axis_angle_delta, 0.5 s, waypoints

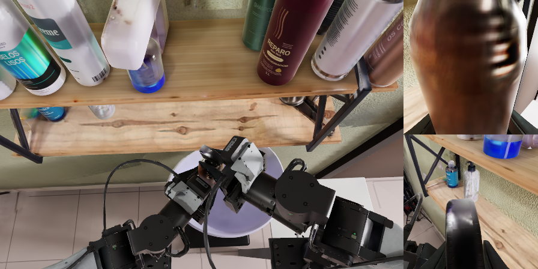R 166 31 283, 59 76 -27, 80 -60 2, 28. L 163 29 184, 76 -63 -14, -64 -77 -1, 49. Camera 12 50 783, 38 -1 -93, -2 -100 0

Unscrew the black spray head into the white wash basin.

right position: 0.0 0.0 -0.2; rotation: -0.13 0.15 0.98 1.4; gripper: 0.0
left position: 0.0 0.0 0.1; rotation: -0.06 0.03 -1.00 1.4; gripper: 0.6
